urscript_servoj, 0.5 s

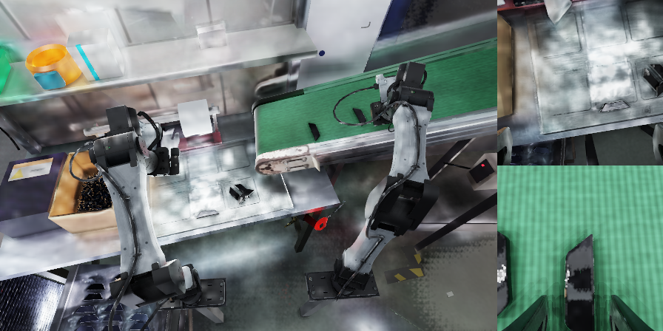R joints -20 104 112 -60 2 -23, 436 -396 283, 58 -24 -78, -4 -96 27, 43. L joints 14 76 99 -85 5 11, 270 279 311, 46 2 -89, 3 -100 -1, 98. Camera -150 43 917, 55 -1 -83, -5 -100 -2
servoj([-0.3559, 1.8109, 1.9528, -1.0416, 0.0303, -0.4068]) # right
rq_move(143) # right
servoj([0.2414, 1.3347, 1.7238, -1.4825, 0.0933, 0.1875]) # left
rq_move(0) # left

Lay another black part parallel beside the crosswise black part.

servoj([-0.3647, 1.8229, 1.8773, -0.9663, 0.0323, -0.4066]) # right
rq_move(222) # right
